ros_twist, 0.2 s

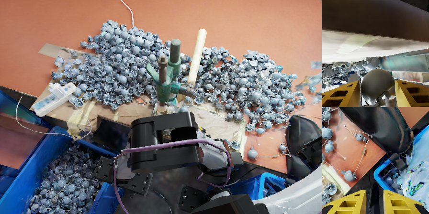R 180 -358 208, 29 -29 -91, -71 -71 0, 13. L 230 -31 42, 71 44 -54, -51 86 3, 33. Camera -35 1 702, 44 14 -88, 31 -95 0

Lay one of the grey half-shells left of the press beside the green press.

right_twist: {linear: {x: 0.000, y: 0.000, z: 0.000}, angular: {x: 0.00, y: 0.00, z: 0.00}}
right_gripper: {position: 0.013}
left_twist: {linear: {x: 0.013, y: 0.011, z: -0.028}, angular: {x: 0.02, y: 0.01, z: -0.01}}
left_gripper: {position: 0.029}
